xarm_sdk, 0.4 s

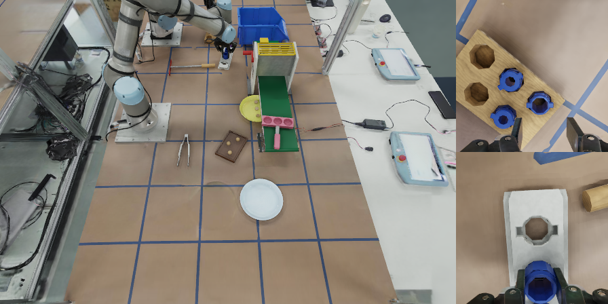R 423 113 33, 1 1 -100, -97 23 -1, 32. L 331 412 112, 0 0 -100, -53 85 0, 49. Camera 427 -1124 998, 0 50 -87, 100 -1 -1
right.set_servo_cartesian([422.7, 112.9, 33.2, -179.3, 0.7, -103.0])
right.set_gripper_position(311)
left.set_servo_cartesian([330.8, 411.9, 112.3, -179.8, 0.1, -148.0])
left.set_gripper_position(478)

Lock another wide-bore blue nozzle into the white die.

right.set_servo_cartesian([420.7, 111.9, 33.2, -179.8, 0.6, -103.0])
right.set_gripper_position(485)
left.set_servo_cartesian([330.7, 411.8, 112.3, -179.8, 0.1, -148.1])
left.set_gripper_position(483)
